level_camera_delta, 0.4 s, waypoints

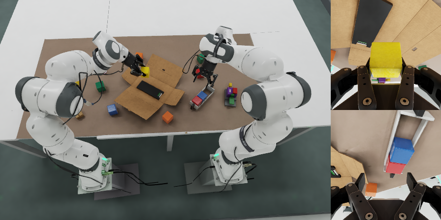R 217 989 644, -26 88 -39, 85 1 -53, 79. L -120 976 728, 64 77 -6, 11 -1 99, 50. Camera 1111, 1 90 43, 100 -1 0

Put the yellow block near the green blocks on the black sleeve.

R537515480499523499499 L581528416500546504460
